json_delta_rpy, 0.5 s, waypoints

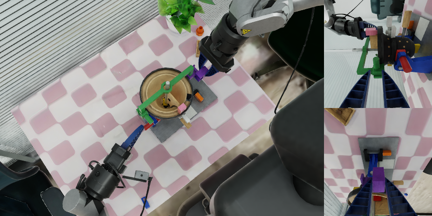R 367 -117 184, 1 28 -96, -100 -5 -3, 24. L 337 160 174, 33 -94 1, 1 -1 -100, 23. Camera 153 208 1120, 20 -15 -97, -59 -81 0

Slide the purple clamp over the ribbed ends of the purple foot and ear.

{"right": {"position": {"x": 7.8, "y": 0.1, "z": 0.3}, "rotation": {"roll": -0.6, "pitch": 0.0, "yaw": 0.4}, "grip": 0.00}, "left": {"position": {"x": 0.1, "y": 0.1, "z": -0.1}, "rotation": {"roll": 0.3, "pitch": -0.1, "yaw": -0.2}, "grip": 0.21}}
